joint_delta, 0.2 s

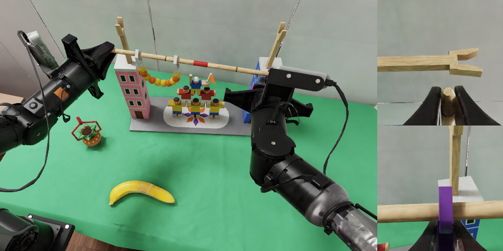R joints 44 79 -55 -84 42 99, 382 -154 311, 94 0 -35, -1 -100 -1, 10. L joints -12 71 -34 13 -34 -102, 379 194 339, 94 -34 0, 0 0 100, 10. Camera 10 -66 724, 49 11 -86, 21 -98 0

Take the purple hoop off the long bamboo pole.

R432448544494433467490 L500500500500500500490
